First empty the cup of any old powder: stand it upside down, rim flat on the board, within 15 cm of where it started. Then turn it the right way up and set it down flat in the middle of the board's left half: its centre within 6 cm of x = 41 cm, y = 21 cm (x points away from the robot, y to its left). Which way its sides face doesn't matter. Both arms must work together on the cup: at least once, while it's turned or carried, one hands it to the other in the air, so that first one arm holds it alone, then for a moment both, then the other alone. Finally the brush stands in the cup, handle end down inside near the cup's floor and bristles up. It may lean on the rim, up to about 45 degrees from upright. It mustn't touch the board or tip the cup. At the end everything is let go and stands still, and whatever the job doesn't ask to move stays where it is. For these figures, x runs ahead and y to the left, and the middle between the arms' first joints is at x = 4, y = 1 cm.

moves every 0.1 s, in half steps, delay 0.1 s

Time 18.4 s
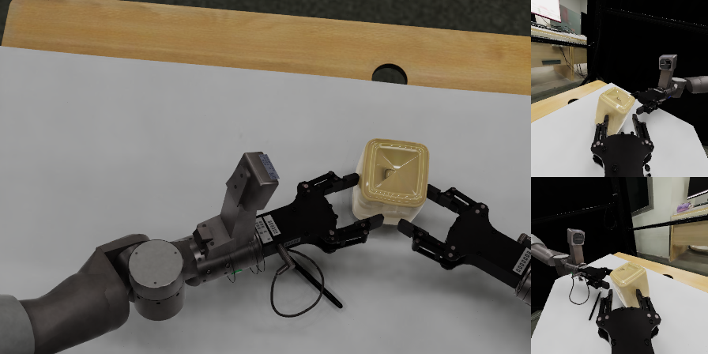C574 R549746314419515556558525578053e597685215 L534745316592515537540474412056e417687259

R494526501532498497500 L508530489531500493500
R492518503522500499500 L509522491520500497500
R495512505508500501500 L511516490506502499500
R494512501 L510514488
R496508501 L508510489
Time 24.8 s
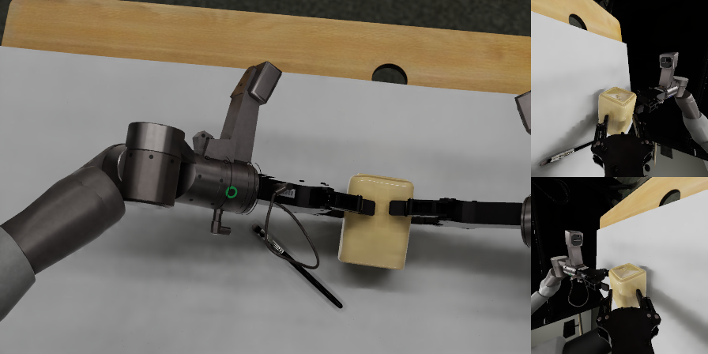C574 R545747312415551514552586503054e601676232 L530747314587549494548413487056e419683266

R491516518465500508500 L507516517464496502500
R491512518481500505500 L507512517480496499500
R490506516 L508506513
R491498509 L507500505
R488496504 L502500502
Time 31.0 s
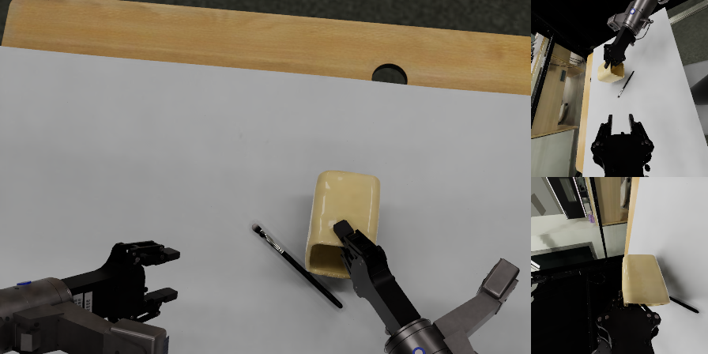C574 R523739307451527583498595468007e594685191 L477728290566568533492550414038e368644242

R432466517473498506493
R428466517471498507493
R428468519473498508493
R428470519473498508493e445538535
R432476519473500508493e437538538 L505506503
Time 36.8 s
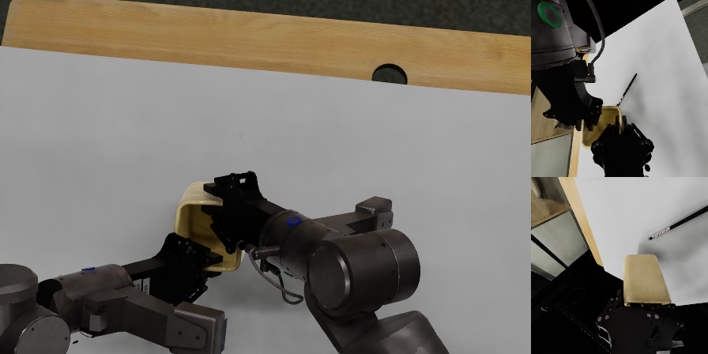C574 R487732313443568546491550414017e564700215 L489742296565568533491550414007e378659252

R500500500500500500509
hold
hold
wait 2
R513484490
R525470480
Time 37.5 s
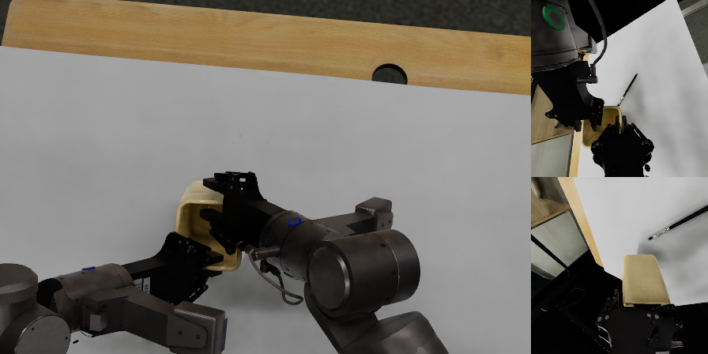C574 R488732313443568546491550414028e565700215 L490741296566568533491550414007e378658252

R533466477 L490500502489488498494
R532466475 L479500505481476495494
R522488484507488491500e517496493 L467502509481472495494
R513510494512474484500e520494509 L461504508479474495494
R512522498515466479500 L455502509479474495494
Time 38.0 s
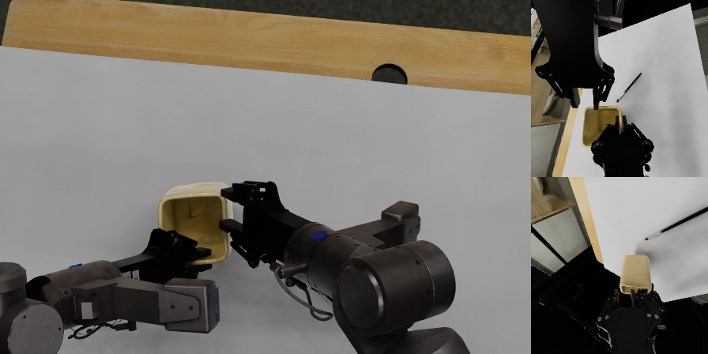C574 R493726308442568544499554416028e570699213 L485741297563570534507538408007e376657250

R514526502517462477500 L449500512479472497494
R516528501518458475500 L445500513479472497494
R516530501520456475500 L445498513481472495494
R516530501520456475500 L446500515481472495494
R516528501520456475500 L450504514479474495494
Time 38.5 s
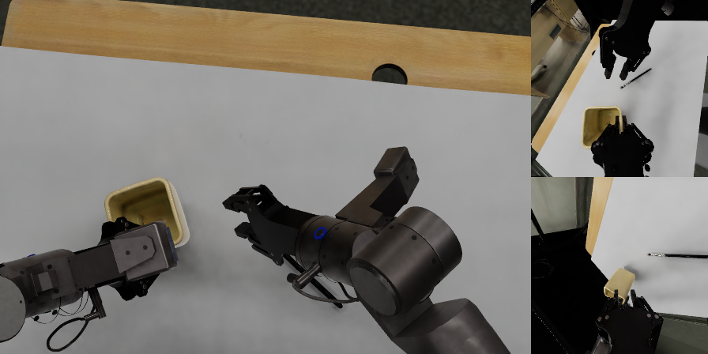C574 R496732307441574534541563434028e578695220 L473740301557574535532519407007e372653245

R517526503522456474496 L452512516479472497494
R517528503522456472500 L454520515479472497494
R516528501520456473500 L465524512483478497494
R514528502520454475500 L474526512488482498494
R517528503520454475500 L485524506494490499494
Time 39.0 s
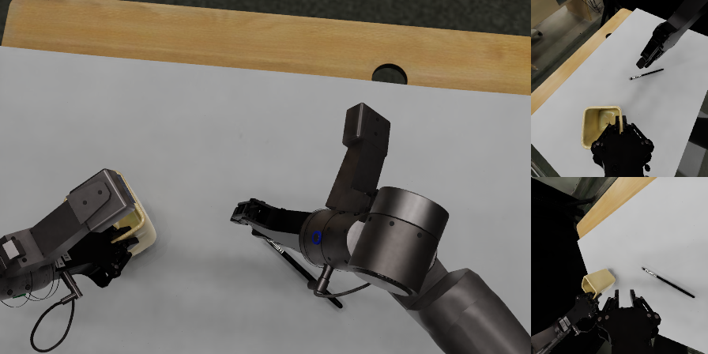C574 R499739307447581525576559472025e584690229 L463744304552578534553501415007e370651243

R517528503520456475500 L494520501e503516493
R517526503522456474500 L498512498498498500514e503512493
R516528499522454474500 L497508494498498500509
R514528500520456475500 L497504496498500500520
R514526500518458475500 L497506494498500500514
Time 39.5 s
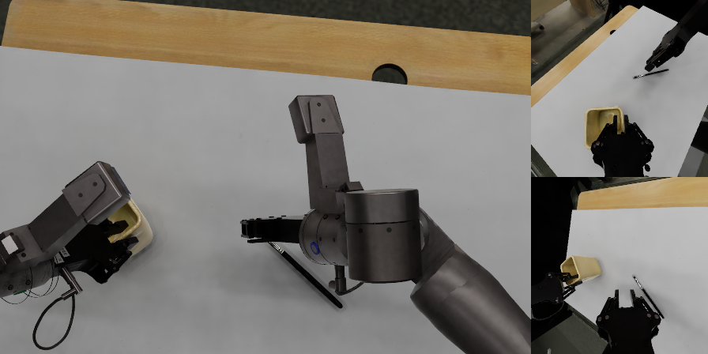C574 R502746308457587522590540519025e587685237 L463746305552578535556500417018e371652242

R514526502520456475500 L484488488498500502509
R516526501520454475500 L471470480
R516526499518456475500 L466458477
R514524502518460475500 L468456479
R514522502517464479500e510460539 L457470474
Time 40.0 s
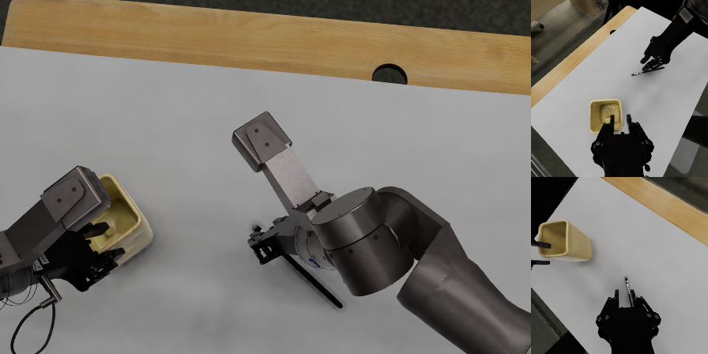C574 R505752308468592523579513559025e589679244 L458739302551579534556500417028e368646238

R512520500515468481500e510460537 L447486470
R513510504510482488500 L438498465
R505502503503494495500 L439500461
R503500504 L437498461
L437498461
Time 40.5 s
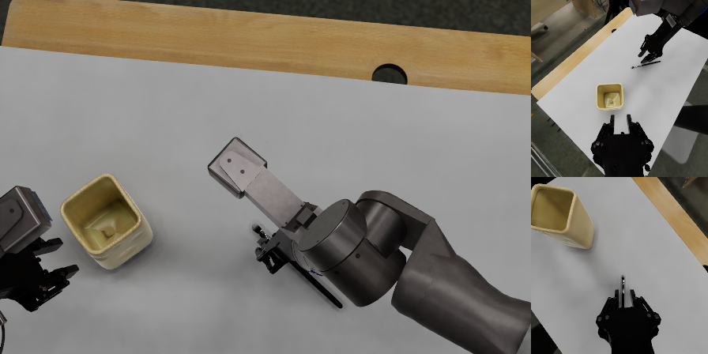C574 R507755308473593526568499573025e590673250 L445735295552578535556500417028e364633230

Re503490508 L459502474
Re503490508 L484506486
R505500503 L499504492
L499504494
L497506494
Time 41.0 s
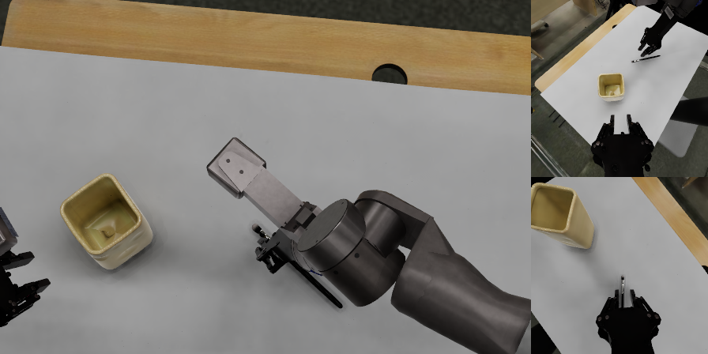C574 R507755308474593526568499574025e590672251 L439734292551579535556500417028e364627226

L497504496
hold
hold
hold
R496520503500502500500
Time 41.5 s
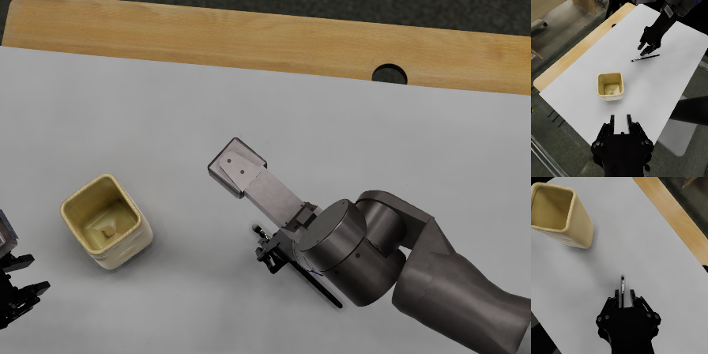C574 R507755308473593526568499574025e590672251 L439734291551579534556500417028e364627226

R495538505
R494534499
R493526497
R492524499
R494524499
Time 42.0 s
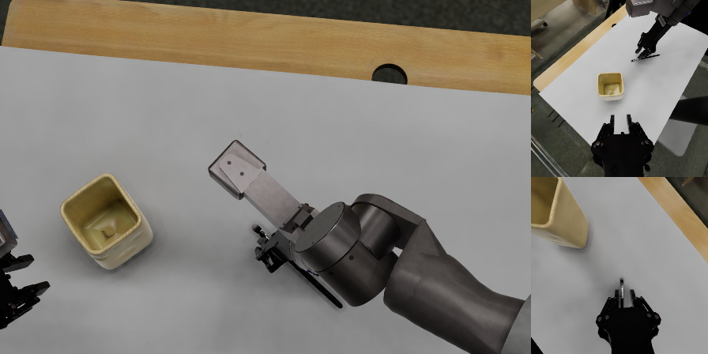C574 R506762309474593527569498573025e588673251 L439734291551579534556500417028e364627226

R494520499498500502500
R496516499
R497516496
R495514497
R495514497
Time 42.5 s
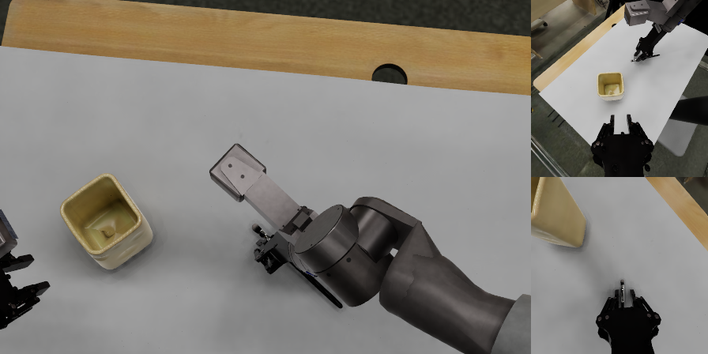C574 R506766309473593526569499572025e586674252 L439734291551579534556500417028e364627226

R495512497
R495508497
R497504494
R497504494
R497504494
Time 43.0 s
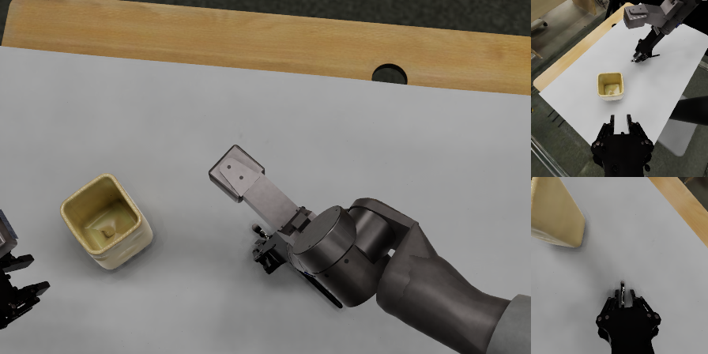C574 R506767310473593527569499572025e585675252 L439734291551579534556500417028e364627226

R499504494
R499504494
R499504494
R499504494
R499502494
R499502494
R499502494
R497502494
R497502494
R499504494498500500475
R499504494498500500475
R498504498500500500487
R498504502500500500494
R500504500500500500494
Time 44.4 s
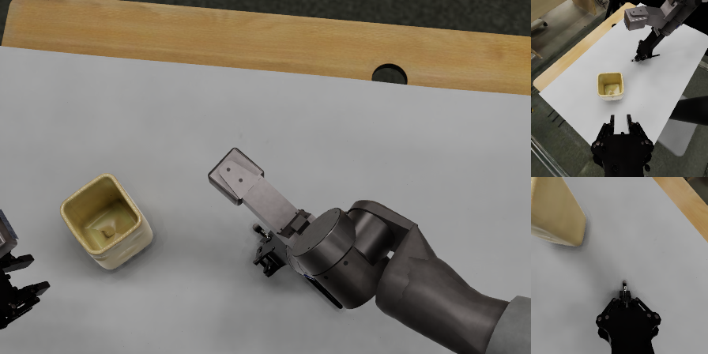C574 R505768309473593526569500572006e585675252 L439735291551579534556500417028e364627226

R502504500500500498494
R504480499
R504458499
R499440508
R500438512
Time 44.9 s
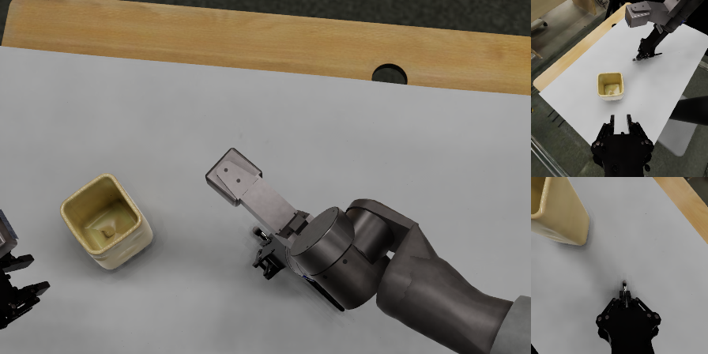C574 R505764308474593525569500573006e586674252 L439735291551579534556500417028e364627226

R500462510
R501484508
R501494506
R501494506
R501494506
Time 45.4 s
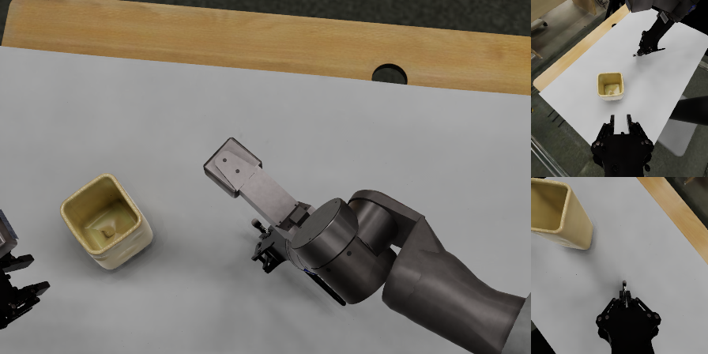C574 R505758308473593525569500573006e588673252 L439735291551579534556500417028e364627226

R501496506
R501496504
R501498504
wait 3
R488472502508500511494
R474444504515498520494
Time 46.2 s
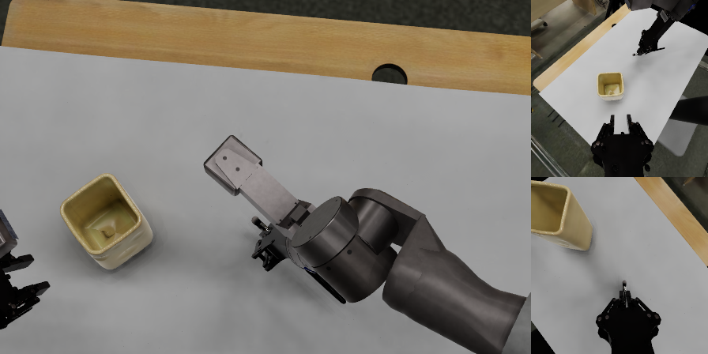C574 R505757309472592527569500573006e589672251 L439735291551579534556500417028e364627226

R458422505522496525494
R444412505525496528494
R430408507525496532494
R422410508525494532494
R414416507525494532494
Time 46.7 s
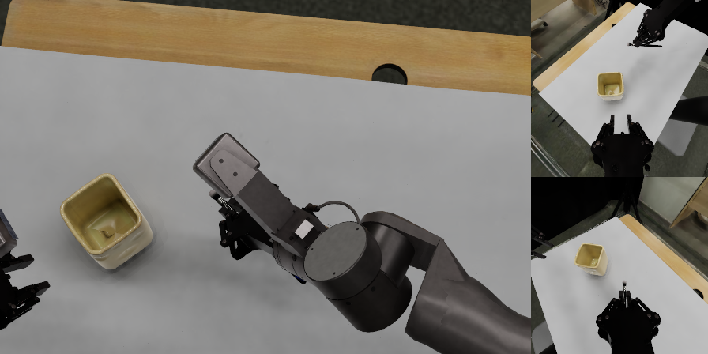C574 R491735312450574544567501575006e594672247 L439735291551579534556500417028e364627226

R406420507525496532494e476532490
R400426506527494532494e462540492
R395432504526494534494
R406446507524496535494
R410454506525494532494
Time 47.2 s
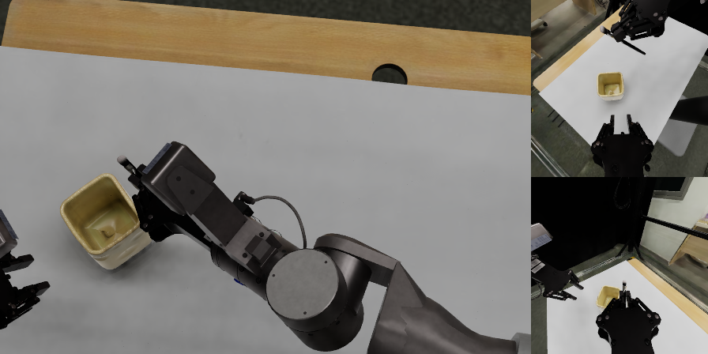C574 R467714316430542557563501577006e587678246 L439735291551579534556500417028e364627226

R421472502523494529494
R432478503520496527494
R450490502518496524494e451532487
R460496500515496520494e457528486
R474504502511498517494
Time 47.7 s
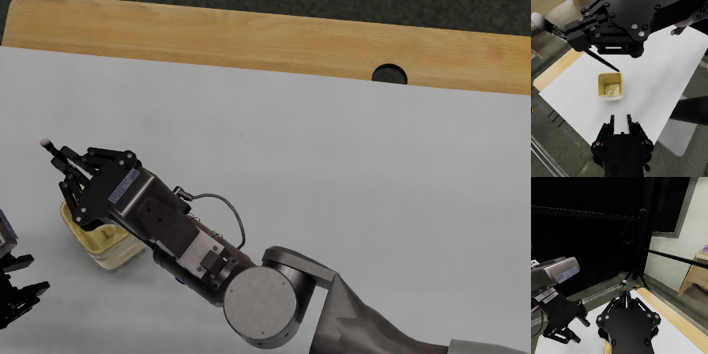C574 R450705318420510560560499580006e575685246 L439735291551579534556500417028e364627226

R480502499510498513494
R489506498505500505494
R493506495
R495502497
hold
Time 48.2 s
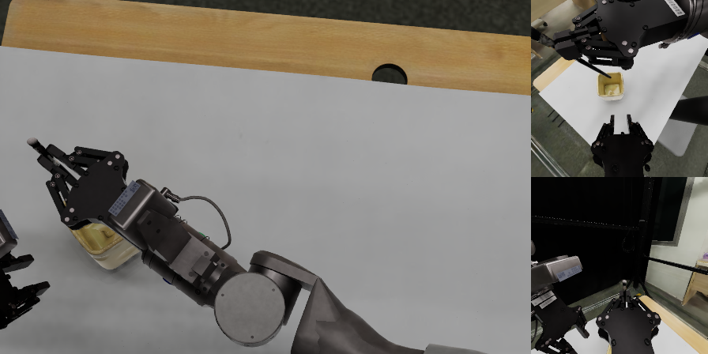C574 R447705318420500560560499580006e570688245 L439735291551579534556500417028e364627226

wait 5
R504530497
R507560493
R507558491
R505556491
R505562493
R505556493
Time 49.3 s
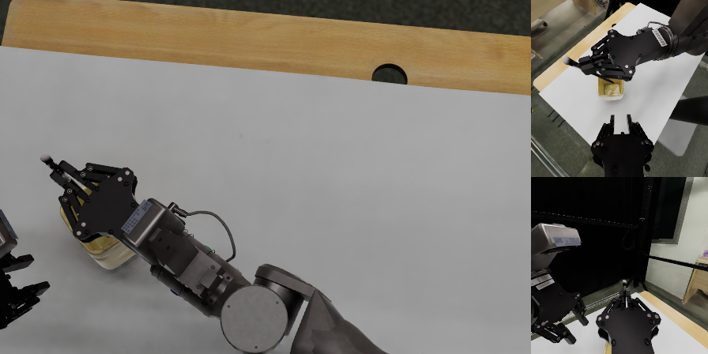C574 R448719317420500560560499580006e567690242 L439735291551579534556500417028e364627226

R505550493
R503552493
R505560493
R505552495e475514484
R503538495e479510485
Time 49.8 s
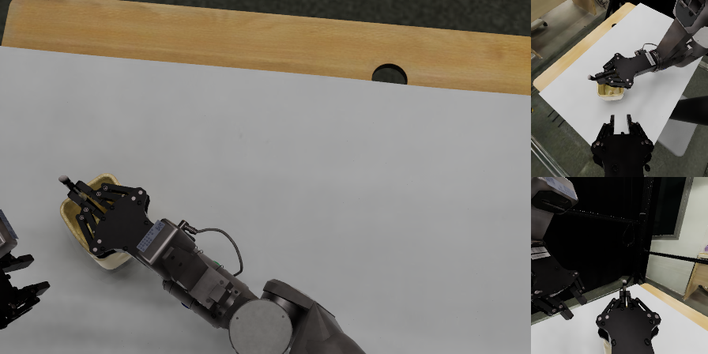C574 R450730315420500559559499580006e563692240 L439735291551579534556500417028e364627226

R504528499
R500514500500498500518
R500504500500498500518
R500498502500500500514
hold
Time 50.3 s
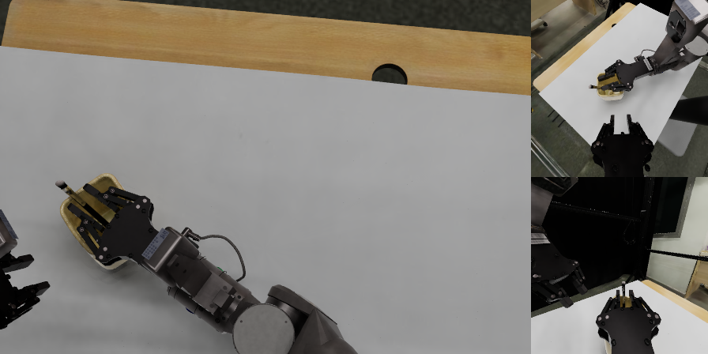C574 R450735315419500559559499581021e561694238 L439735291551579534556500417028e364627226

hold
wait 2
R518494487
R538490474
R549492466
R549492462
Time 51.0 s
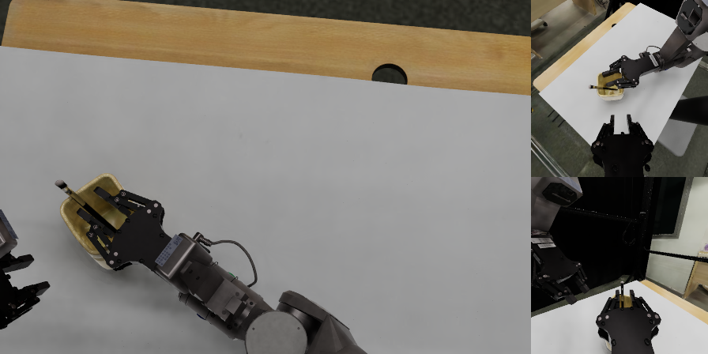C574 R455733312419500559559499581023e566693237 L439735291551579534556500417028e364627226

R553486461
R557482463
R537488476
R535488478e536494472
R541482477e542490469
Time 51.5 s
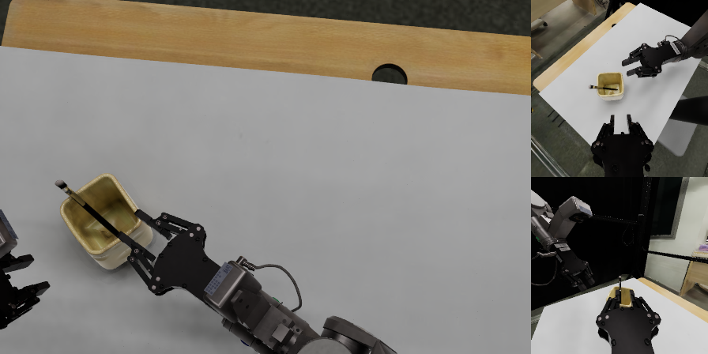C574 R466729305419500559559499581023e580691231 L439735291551579534556500417028e364627226

R545486479
R524492486
R519494489
R520490489
R522492488
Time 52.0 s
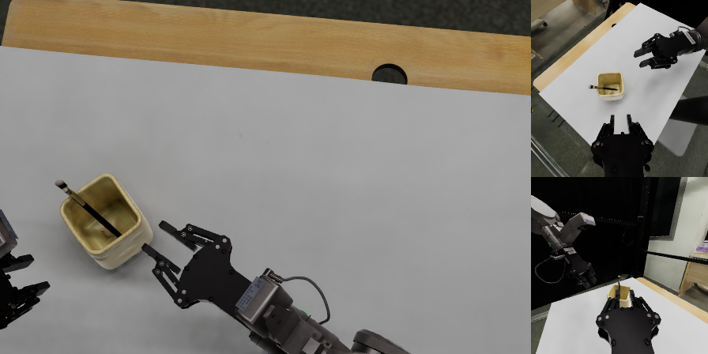C574 R475726301419500559559499581023e588688226 L439735291551579534556500417028e364627226

R517494491
R515496492
R515494494
R513494494
R513494494
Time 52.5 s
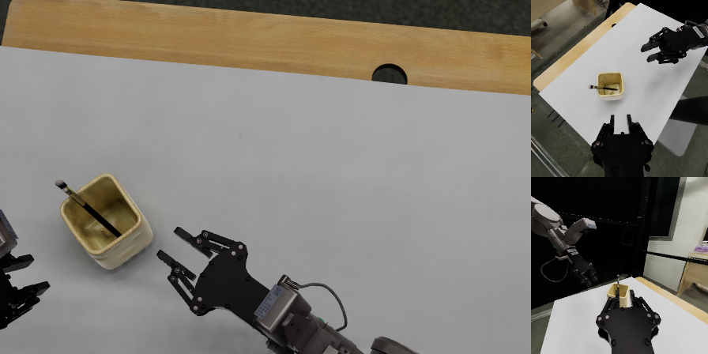C574 R478724299419500559559499581023e592686225 L439735291551579534556500417028e364627226

R511496494
R506500497
hold
hold
hold
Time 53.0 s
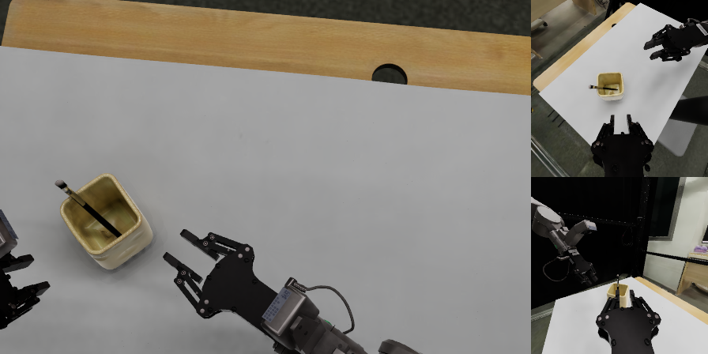C574 R479724298419500559559499581023e593685224 L439735291551579534556500417028e364627226

hold
hold
hold
hold
hold
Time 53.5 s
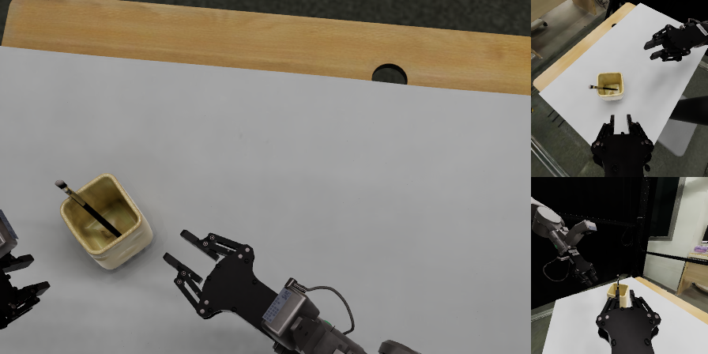C574 R479724298419500559559499581023e593685224 L439735291551579534556500417028e364627226

hold
hold
hold
hold
hold
